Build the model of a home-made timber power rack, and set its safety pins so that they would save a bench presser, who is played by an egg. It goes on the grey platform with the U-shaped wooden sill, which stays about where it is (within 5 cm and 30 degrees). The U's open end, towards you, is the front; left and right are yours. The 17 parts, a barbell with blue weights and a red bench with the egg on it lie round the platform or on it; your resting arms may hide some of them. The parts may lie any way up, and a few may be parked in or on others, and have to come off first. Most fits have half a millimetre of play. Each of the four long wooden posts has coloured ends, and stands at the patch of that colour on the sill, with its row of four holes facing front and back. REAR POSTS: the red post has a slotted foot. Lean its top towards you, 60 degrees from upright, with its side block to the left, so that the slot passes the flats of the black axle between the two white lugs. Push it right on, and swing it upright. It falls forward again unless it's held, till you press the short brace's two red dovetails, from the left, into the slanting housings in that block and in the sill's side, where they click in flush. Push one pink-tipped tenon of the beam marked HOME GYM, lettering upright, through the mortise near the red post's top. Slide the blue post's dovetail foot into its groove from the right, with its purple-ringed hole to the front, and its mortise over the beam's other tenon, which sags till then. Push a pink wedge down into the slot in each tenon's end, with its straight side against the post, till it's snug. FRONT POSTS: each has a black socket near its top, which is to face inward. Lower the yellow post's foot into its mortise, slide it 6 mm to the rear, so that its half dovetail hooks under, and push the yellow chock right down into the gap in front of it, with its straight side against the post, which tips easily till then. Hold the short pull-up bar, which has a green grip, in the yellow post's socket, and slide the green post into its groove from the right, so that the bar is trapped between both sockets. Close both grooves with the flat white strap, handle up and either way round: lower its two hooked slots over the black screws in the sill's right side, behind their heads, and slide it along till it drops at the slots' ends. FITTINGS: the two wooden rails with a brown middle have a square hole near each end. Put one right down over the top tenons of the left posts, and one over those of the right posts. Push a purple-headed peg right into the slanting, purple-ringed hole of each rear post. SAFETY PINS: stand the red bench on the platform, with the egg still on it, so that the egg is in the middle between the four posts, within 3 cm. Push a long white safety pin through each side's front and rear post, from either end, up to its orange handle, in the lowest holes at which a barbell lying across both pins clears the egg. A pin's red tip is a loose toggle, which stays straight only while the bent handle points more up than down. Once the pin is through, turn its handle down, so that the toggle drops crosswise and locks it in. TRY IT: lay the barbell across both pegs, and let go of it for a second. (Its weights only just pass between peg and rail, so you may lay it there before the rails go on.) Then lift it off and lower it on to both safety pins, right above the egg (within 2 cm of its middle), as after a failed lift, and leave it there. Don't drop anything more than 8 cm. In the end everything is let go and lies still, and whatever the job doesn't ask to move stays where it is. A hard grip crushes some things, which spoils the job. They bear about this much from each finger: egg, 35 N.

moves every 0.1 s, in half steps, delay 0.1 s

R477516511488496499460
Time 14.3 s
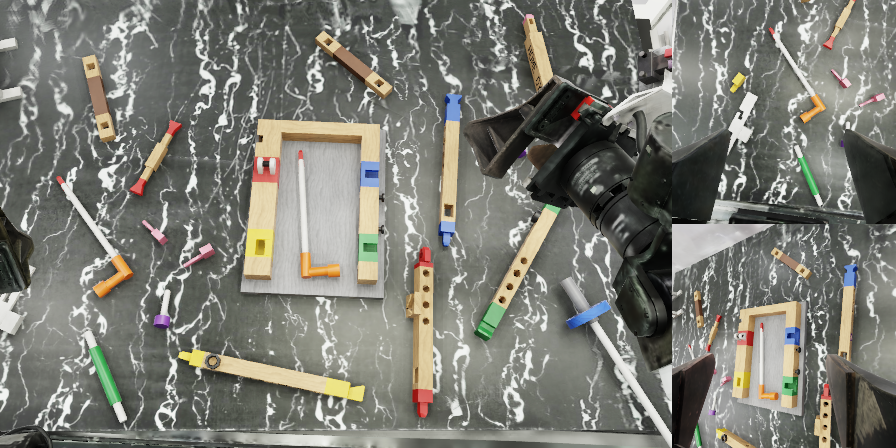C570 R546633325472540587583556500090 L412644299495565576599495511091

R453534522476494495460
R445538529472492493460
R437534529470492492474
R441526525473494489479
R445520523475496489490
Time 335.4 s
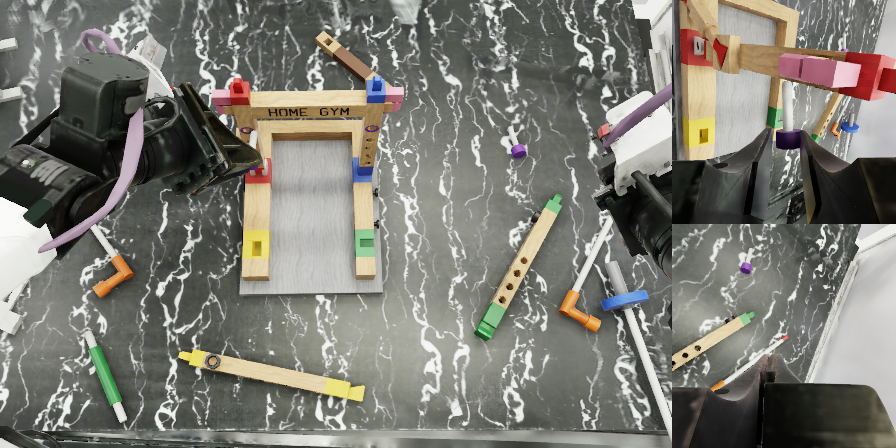C570 R579644316494558582583458536000 L478655328552564556569430516018

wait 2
L498502502500498502490
L496504504
L492504506500496504490
L492504506500494504490
L490506508500494506490
L488506509502494506490
L488504509502494506490
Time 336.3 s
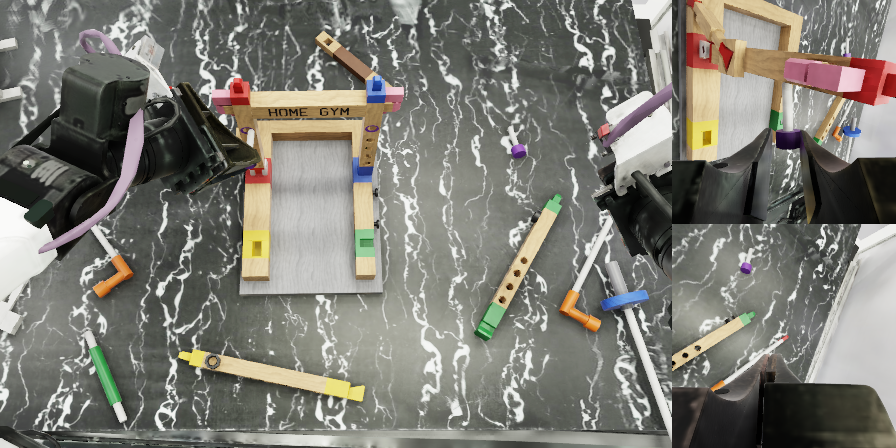C570 R579644316494558582583458536000 L477655329550565558570431517018

L490504508500494506490
L492504506
L494502504
L498502504500500500490
L500502504498502498490
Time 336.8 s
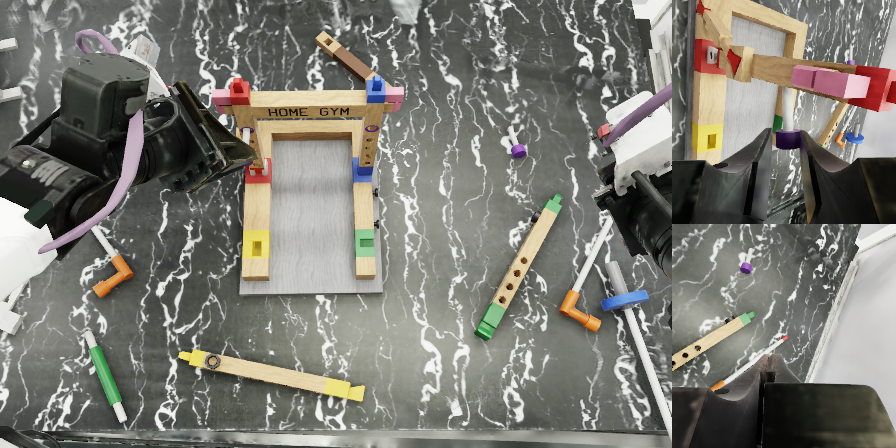C570 R579644316494558582583458536000 L476655330548565559571432518018

L498502508
L497502510500500500490
L498502508
L500502508
L500500508
L499500510
L498502508
L498502508
L500500508
L500498506
L500498504
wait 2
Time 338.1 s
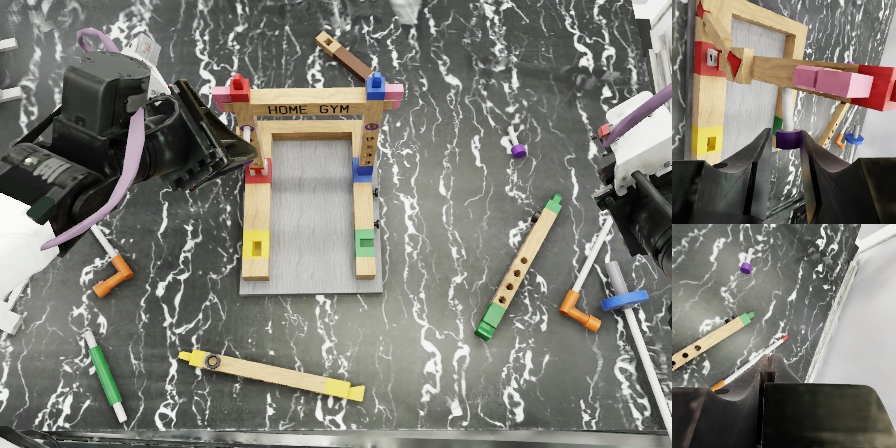C570 R579644316494558582583458536000 L477656331548565559571432518018

hold
hold
hold
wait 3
L498498506498502500490
L497496510496502500490
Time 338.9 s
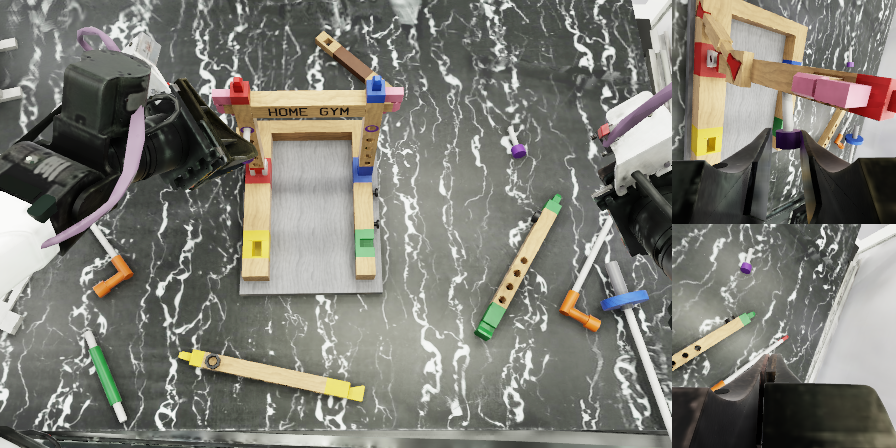C570 R579644316494558582583458536000 L477656331548565559571432518018

L497496512
L499498514
L499502514
L497502518
L497502520
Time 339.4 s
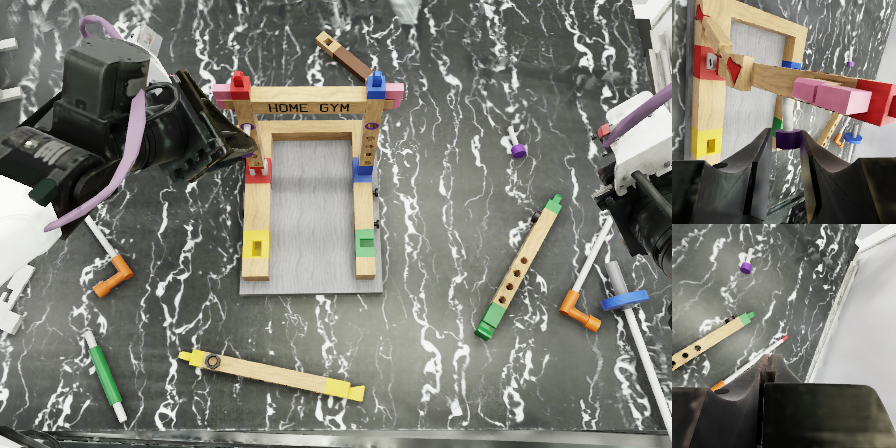C570 R579644316494558582583458536000 L476656334548567557571432519018

L497500516
L499500510
L498498506
L498498506
L498498506
L498498506
L498498506
L498500506
L498500506
L498498506
L498498506
L498500506
L498500504
L498500504
L498498504
L498498504
hold
L498500504
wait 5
R497518524494504506540 L500500502502498500514
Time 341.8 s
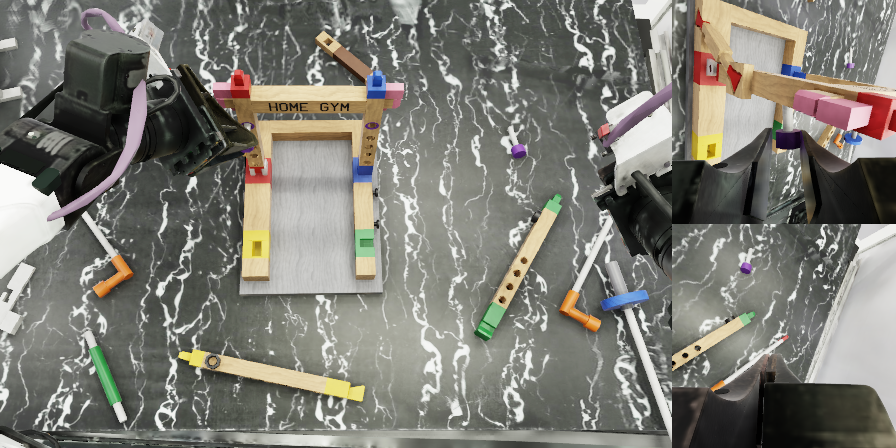C570 R579644316494558581583458536003 L476656335549567556571432519019

R494534548489506515540 L500500502500500500511
R495540560485510519540 L500500500500500500509
R493544568485512523512 L503506488494504500500
R491538569489516525508 L507508482494506500500
R491534569493516522500 L507506480492506500500
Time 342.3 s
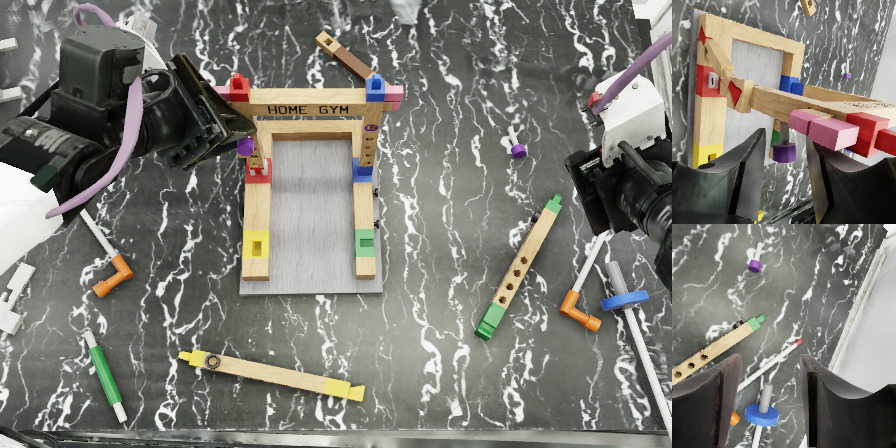C570 R579655327492567574589472535049 L475655338547565560571431518029

R489544567491518522500 L507506480492506500500
R487550565489518523500 L507506480492504500500
R489548563489518523500 L507506480492504500500
R489552563489518521500 L501500476494504500500
R489558559489518521500 L495492474494504500500
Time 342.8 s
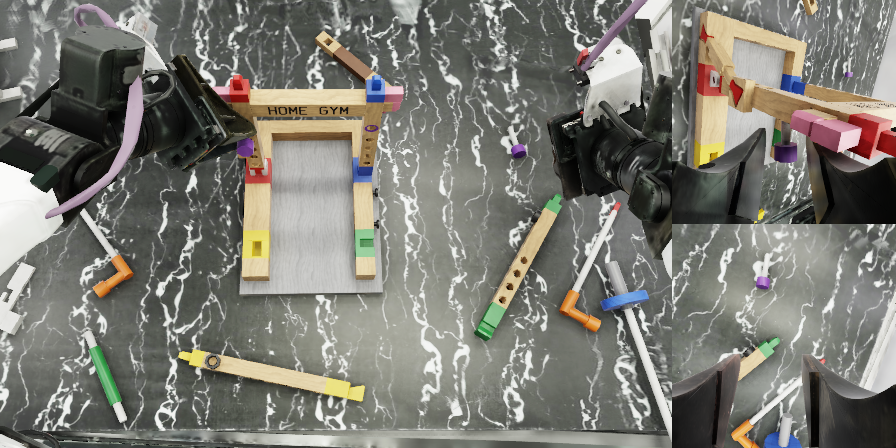C570 R578666337490573568594485530049 L475656337547566559571432519029

R487556555491518518500 L493484474
R487562551489518519500 L489474473
R486566549489518519500 L487464473
R486562547491518516500 L487460473
R486568545491516516500 L481460473
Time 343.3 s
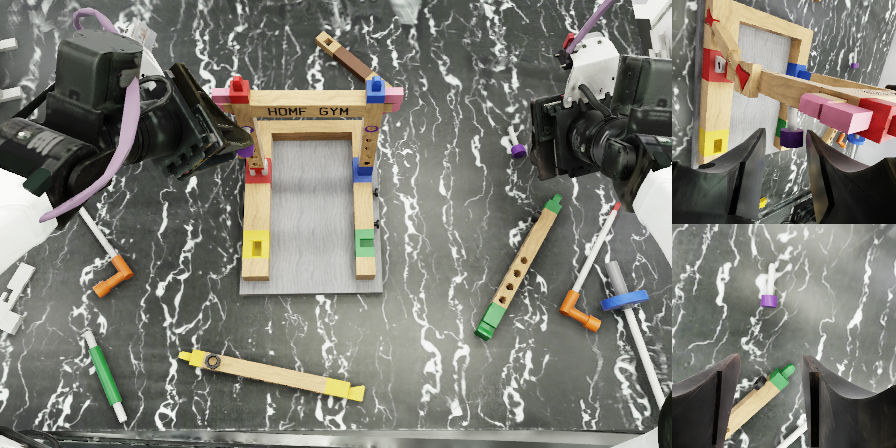C570 R576682346488578561598499520049 L474654333548568556572433519029

R484570541491516514500 L475462473
R486564539495514512500 L475466475502498498500
R489540529496510508500 L451466478506494502500
R493514516500506504500 L431468479510490503500
R497494514 L421474482510488505500
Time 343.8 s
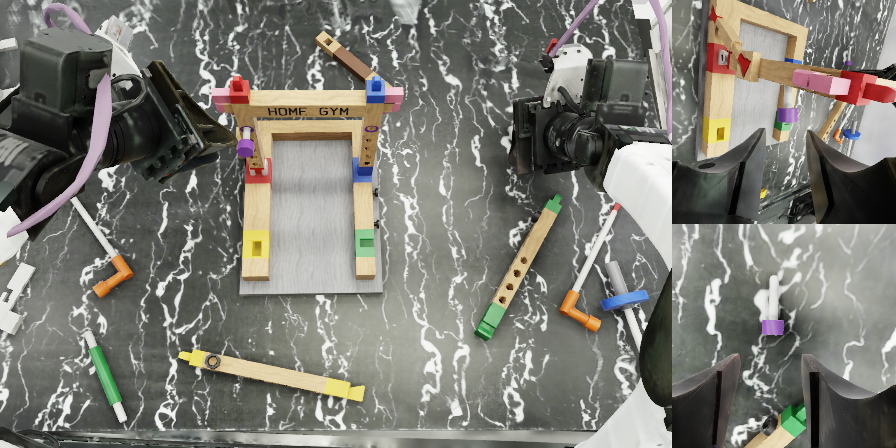C570 R574693350487581557599505515049 L468648331546565560571432519029

R497488512 L411488479510484509500
R496492508 L411502477509484512500
R498494504 L403514475507482516500
R498494504 L425516482505484514500
R498496502 L425514480507484514500
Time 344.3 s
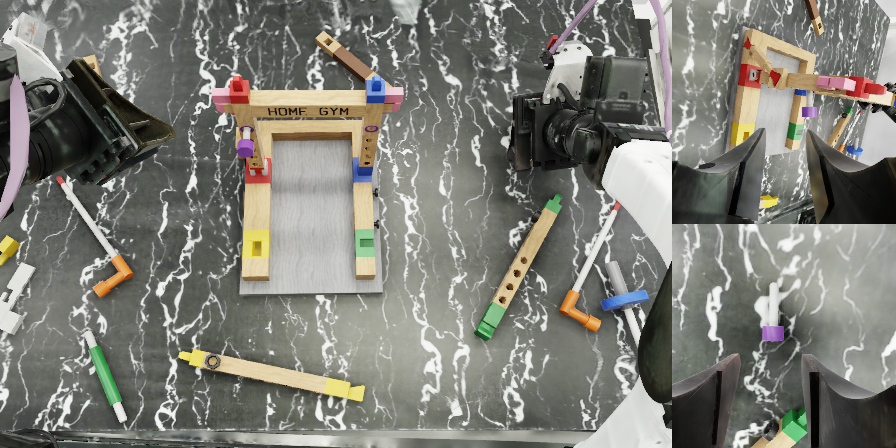C570 R574692351487580559599505514049 L451643330537561570572433521029

R500496502 L423514476507482516500
L412518472507480516500
L425512478507482514500
L437512477507484514500
L449520477503488512500
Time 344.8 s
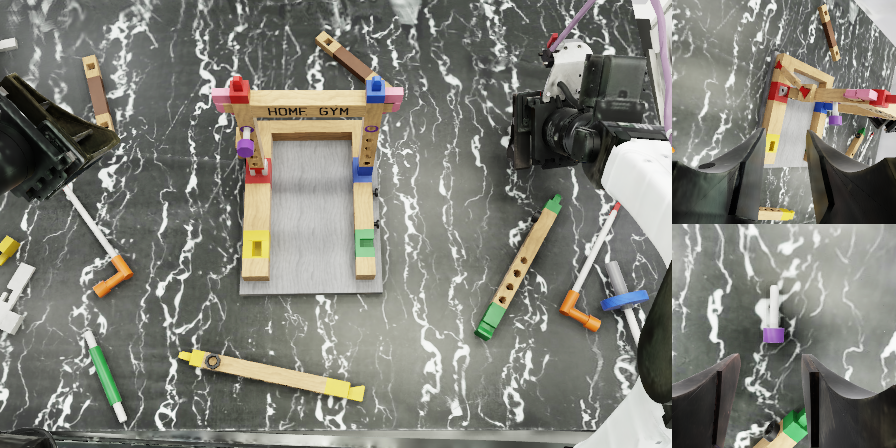C570 R574691351488580559599505514049 L439641327526558578573436523029

L449526477501486512500
L451522480501486510500
L461520482501488510500
L467522484498492508500
L471524483496492508500
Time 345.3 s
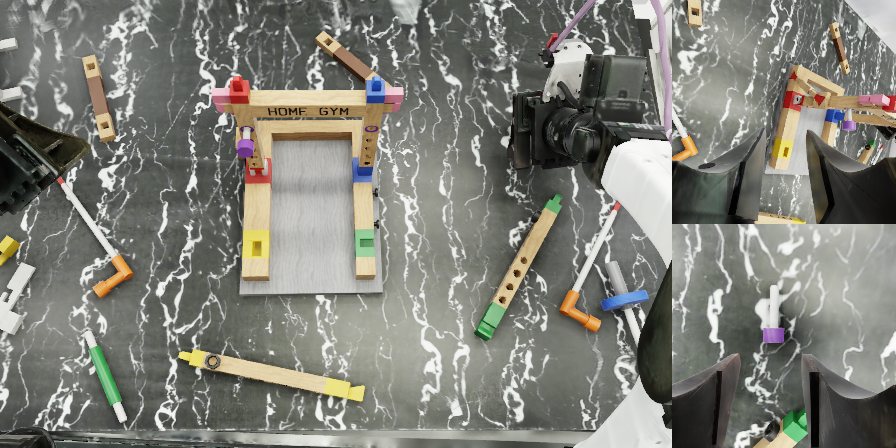C570 R574691351488580559599505514049 L432641324519556581575439525029

L471524483496492506500
L473524483496492506500
L473524483496492506500
L479524485496492504500
L485526489496494504500
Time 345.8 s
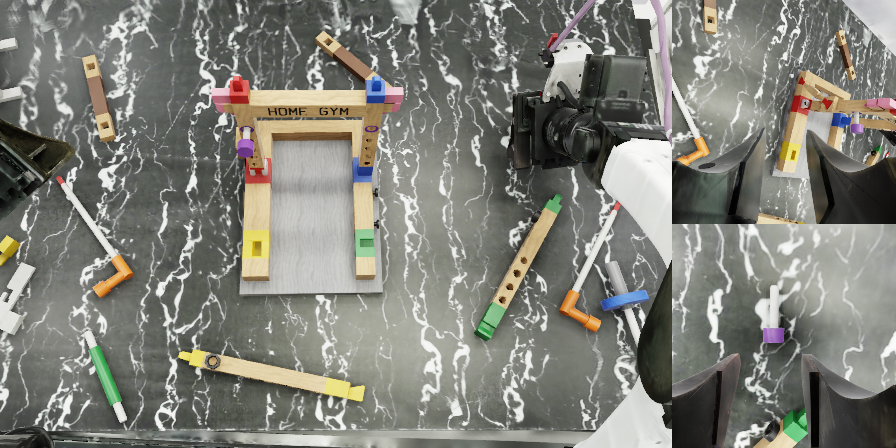C570 R574691351488580559599505514049 L429640323516555582576440526029

L489526489494496502500
L490524493494496502500
L490524493494496502500
L492522492496496502500
L494520492496496502500
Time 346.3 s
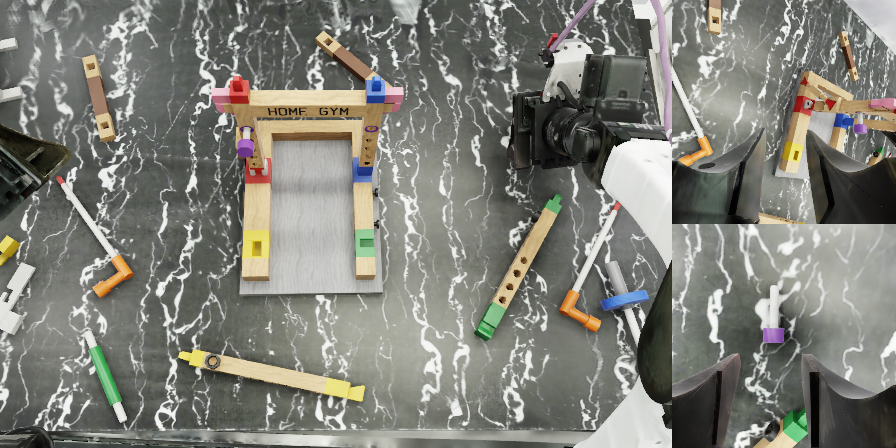C570 R574691351488580559599505514049 L428642322515556581576441527029

L494512494
L496502500
hold
hold
hold
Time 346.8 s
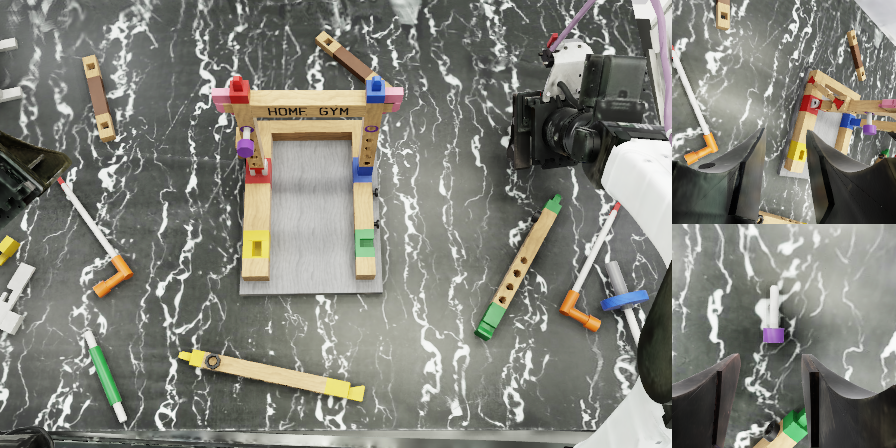C570 R574691351488580559599505514049 L427644321513557581576442529029

hold
R498510504
R496520508
R497528512
R497534514
R497534514
R495534512
R495532514
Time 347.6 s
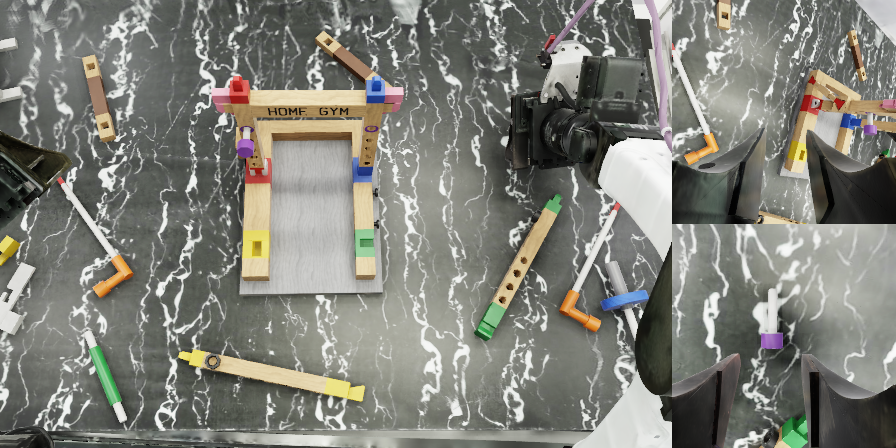C570 R574694352487580558599505514049 L427644321513557581576442529029

R495528514
R495530514
R497532512
R497530512
R497526510
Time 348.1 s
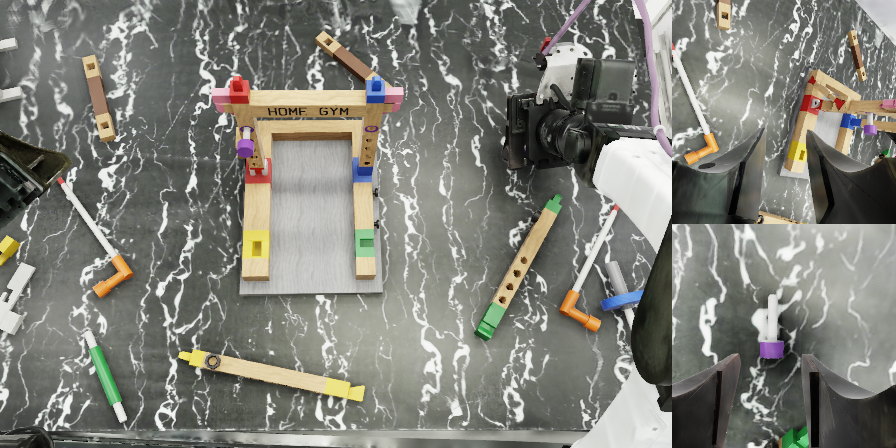C570 R573697354487580559599505514049 L427644321513557581576442529029

R496522508
R496518508
R496516508
R496516504
R498512502
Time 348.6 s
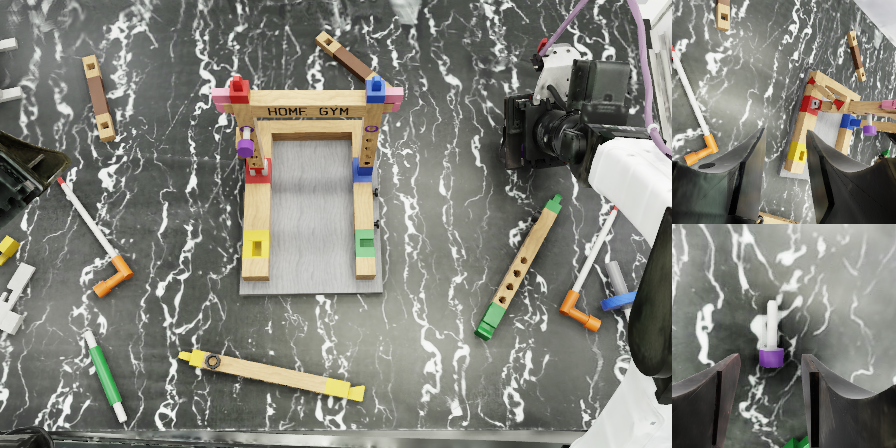C570 R573699355487580559599505514049 L427644322513557581576442529029

R500504502
hold
hold
R502500498500502500460
R500500498500500500460
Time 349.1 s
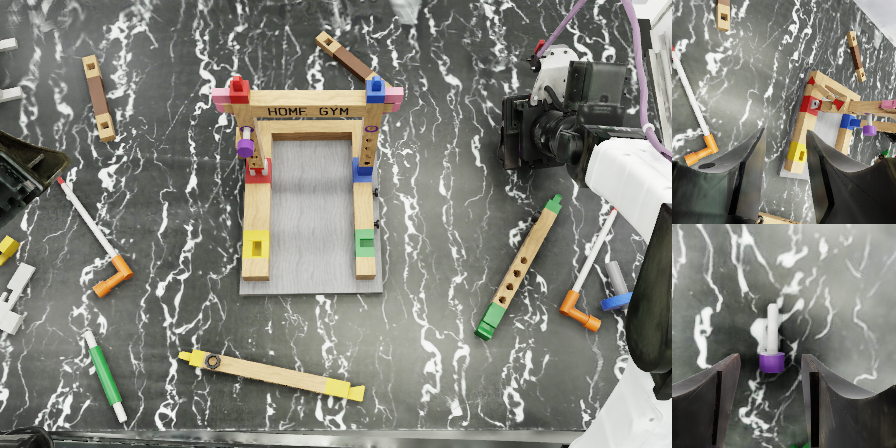C570 R573699355488580559599505514039 L427644322513557581576442529029

R500500498500500500470
R500502498500500500491
R500502496498500500491
R500502496498500500491
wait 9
R500482498
R500462500
R501450486496506504490
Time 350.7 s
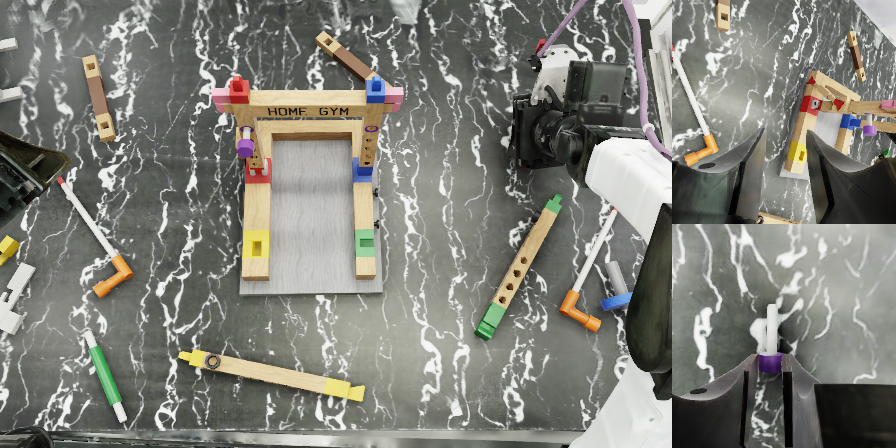C570 R573699355488580558599505513018 L427644322513557581576442529029

R505440474494512506490
R486434457497516512490
R465426446499518516490
R449430439499518518490
R422434426497516522490
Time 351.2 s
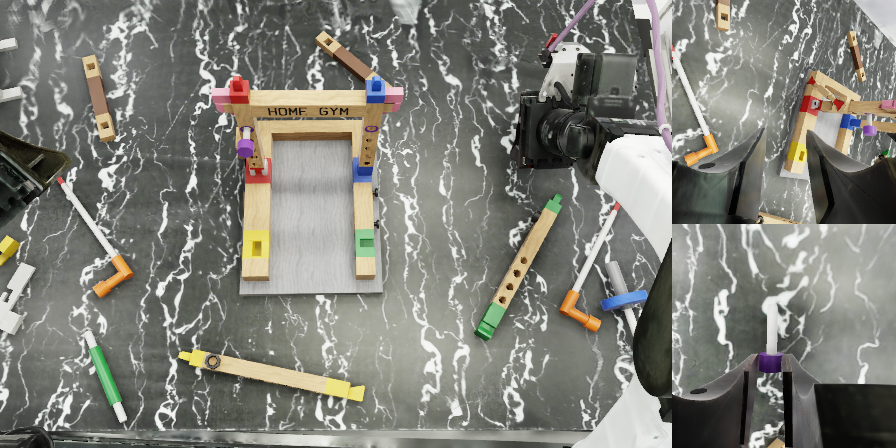C570 R570690349487581557599512506018 L427644322513557581576442529029

R406434423497514526490
R396428423500514530490
R394418427502512532490
R392412431502512536490
R392416431500510538490
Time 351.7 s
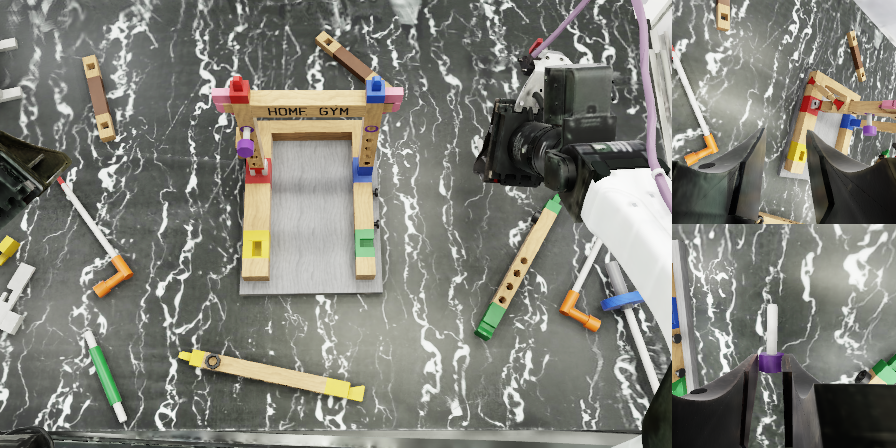C570 R548674337477577560596528501018 L427644322513557581576442529029

R390422429494510544490
R388426430490510549490
R389430436485510553490
R389432442481512555490
R404444461480512549490
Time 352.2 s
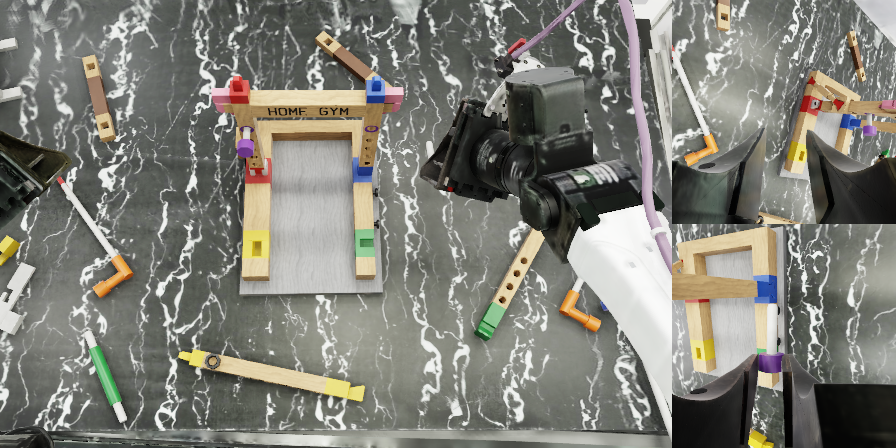C570 R529662328463572559587549495018 L427644322513557581576442529029

R423450480482512543490
R442450495488510537490
R454454504492508530490
R464468504493504522490
R470480508495502518490
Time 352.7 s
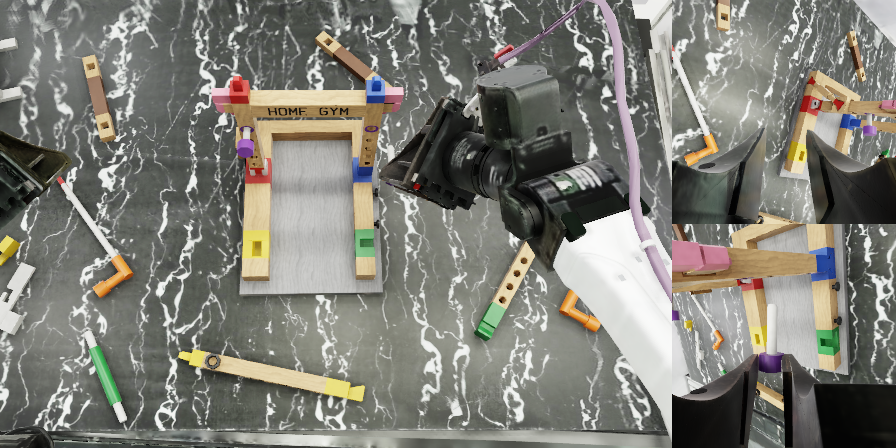C570 R519656326454569556575564483018 L427644322513557581576442529029

R477488511495500514490
R481490515495500512490
R481488521499500512490
R483486521499500512490
R485486519499500512490
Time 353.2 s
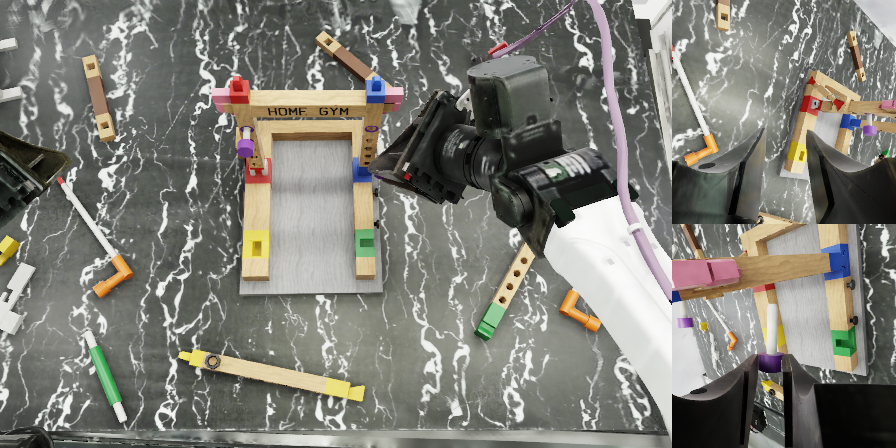C570 R516657327452570554572566478018 L427644322513557581576442529029

R487482517503498510490
R487482513504498508490
R490482508504496508490
R490482508504496508490
R492482508504496506490
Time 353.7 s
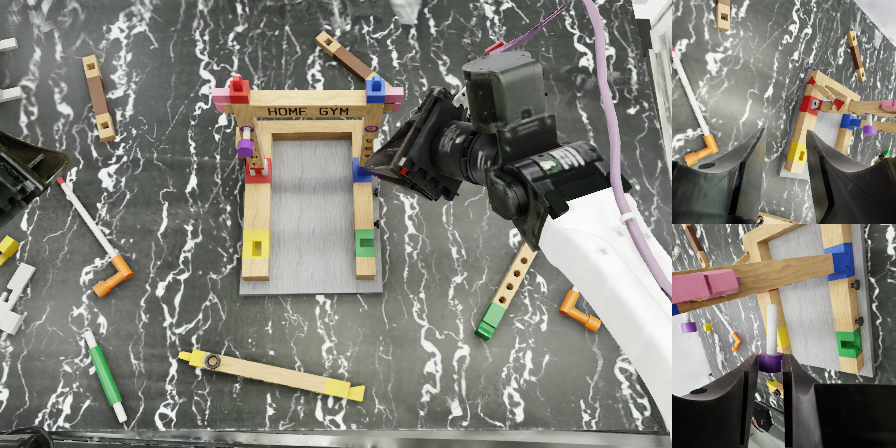C570 R515657328451570553571567477018 L427644322513557581576442529029

R490482508506496506490
R492484508506498506490
R494490504504498504490
R498492504
R500496504
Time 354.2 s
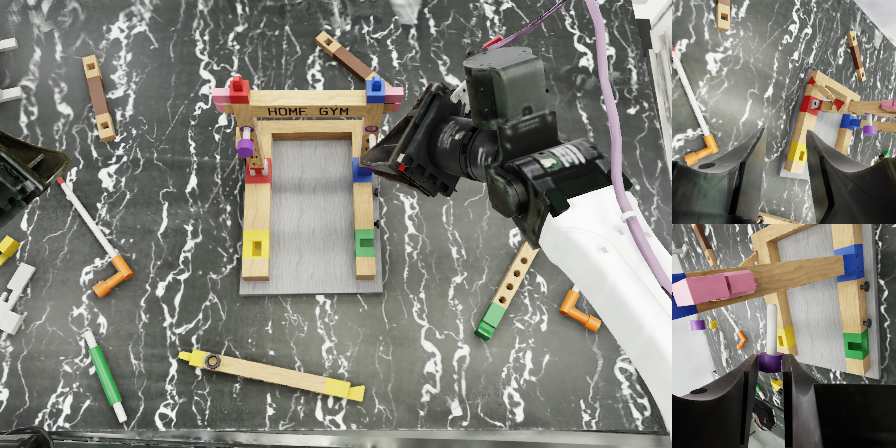C570 R514656329449568553569569479018 L427644322513557581576442529029

R500496502
R502498502
R502498502
hold
hold
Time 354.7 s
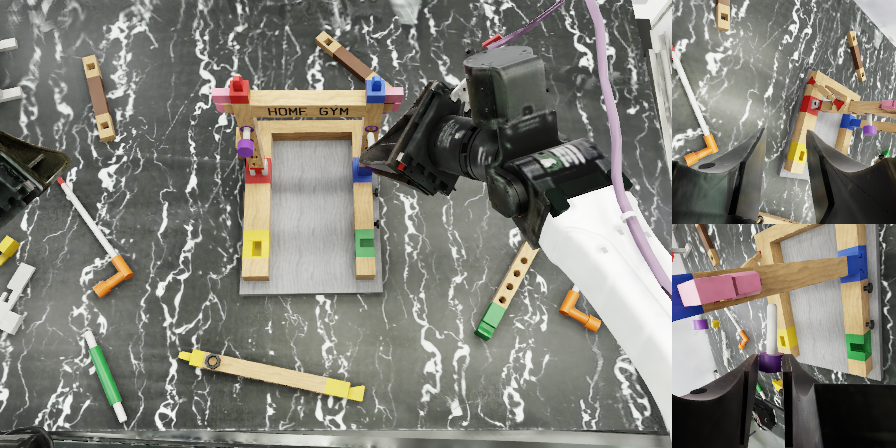C570 R514655329448567553569570479018 L427644322513557581576442529029

R502500504
R502502508504500500490
R503504510
R501506512506500500490
R503510512
R503514512504500498490
R502518508
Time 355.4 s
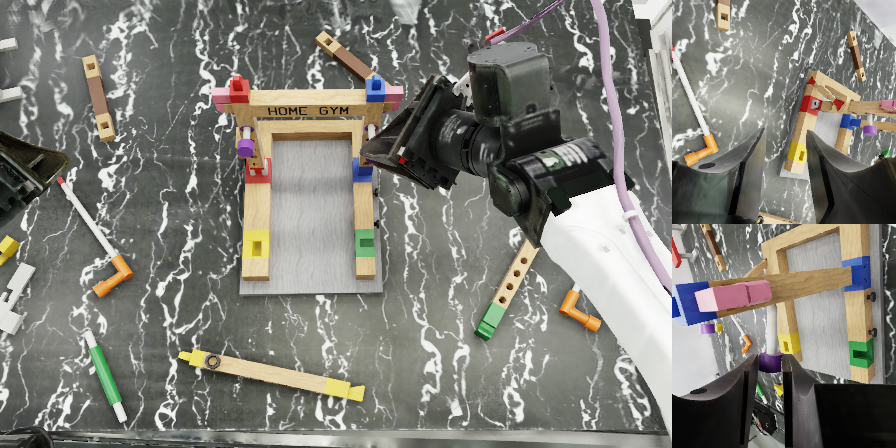C570 R514654331448564556568571481018 L427644322513557581576442529029

R502516506
R504516508502500496490
R505516510504502496490
R505514510
R505514510
R506514510
R506514510
R505514510
R505514510
R504514508
R504514508
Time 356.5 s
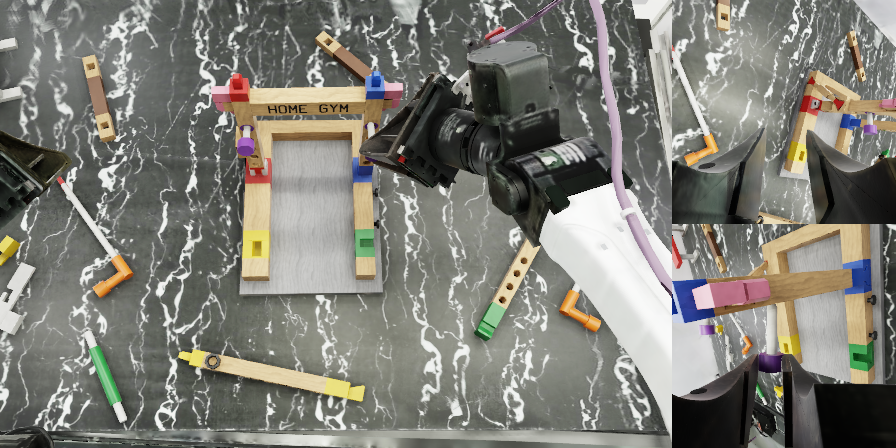C570 R514654332447564556568571483018 L427644322513557581576442529029

R504512508
R504510508
R504508506
R506508506
R506508506
R506508506
R506508506
R506508506
R506508506
R506508506
R506508506
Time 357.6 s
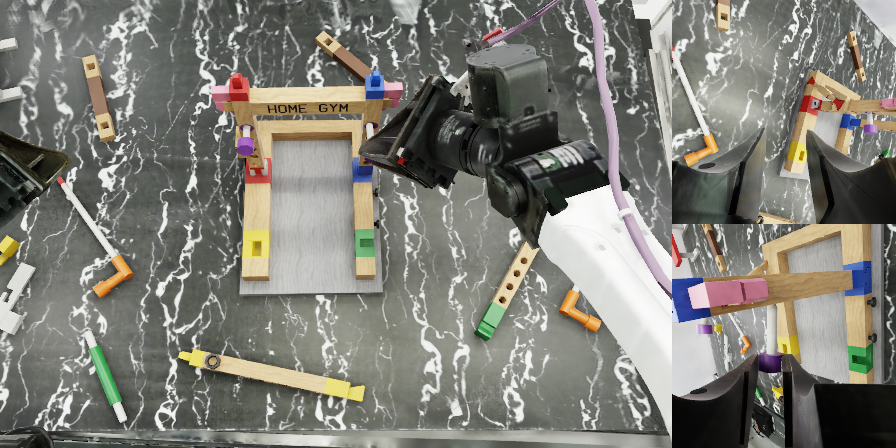C570 R514655332447564556568571483018 L427644322513557581576442529029

R500502500496504496490
R496496492492502496490
R500498492492502496490
R504498494492504496490
R506496498494504498490
R506494500494504498490
R506496500494504498490
R506498502494504498490
R508498502
R508498502
R510498501
R510500501
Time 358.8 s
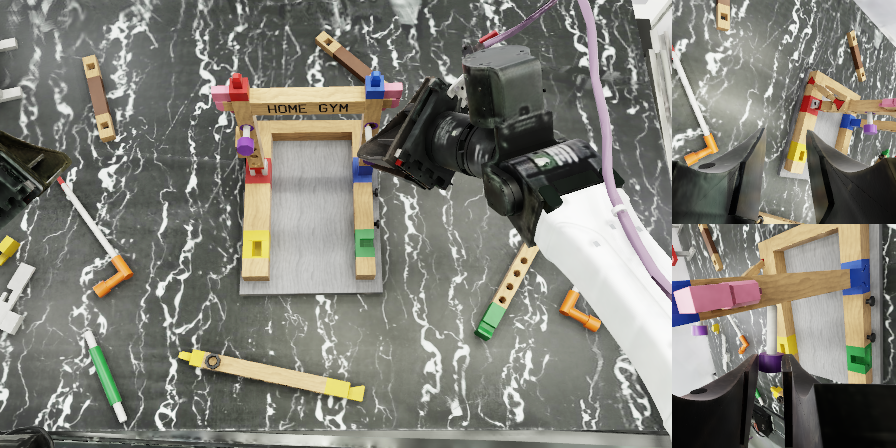C570 R513657332447565555568571483018 L427644322513557581576442529029

R506496502
R502494504
R506494510498504498490
R509494514498506498490
R509494516498506498490
R509492518500506498490
R509490516500506498490
R509490516500506498490
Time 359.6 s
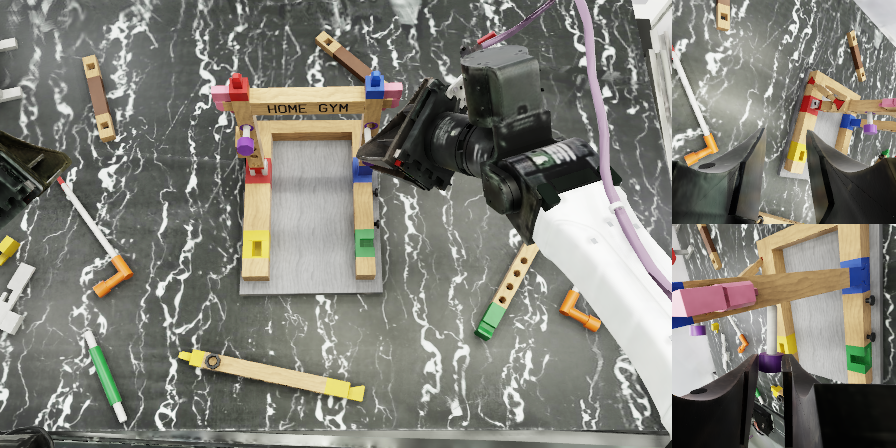C570 R513658332447565554569571482018 L427644322513557581576442529029

R511486515502506498490
R511484515502506498490
R511484515502506498490
R511484515502506498490
R511484515502506498490
R511484515502506498490
R511484515502506498490
R511484515502506498490
R511484515502506498490
R511484515502506498490
R511484515502506498490
R511484515504506498490
